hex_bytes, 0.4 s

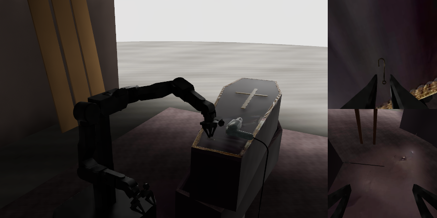R -80 1044 1283, 67 52 -52, -54 -13 -83, 99. L 282 750 1590, 11 99 -13, -74 0 -67, 20. Base. Camera 774, 0 34 94, 100 0 0

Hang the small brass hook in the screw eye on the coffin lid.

8008008008008008000297FA8048457FA809800CC3800800800
